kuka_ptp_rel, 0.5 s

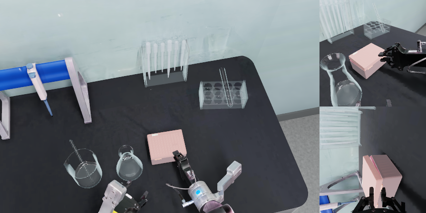R joints -1 36 -35 -107 121 -25 -15, 468 -139 62, 89 24 -39, -38 -10 -92, 14. L joints -1 33 40 -115 -26 32 4, 378 3 75, 64 -59 -49, -68 -73 0, 52. Camera 88 -24 1103, 48 -7 -88, -15 -99 0

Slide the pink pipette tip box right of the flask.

R: PTP_REL {A1 -7.86, A2 3.75, A3 1.75, A4 -5.25, A5 0.22, A6 -2.75, A7 3.76}
R: GRIP(0.0)
L: PTP_REL {A1 -2.76, A2 -5.41, A3 4.11, A4 5.53, A5 2.97, A6 -0.85, A7 1.26}
L: GRIP(53.9)
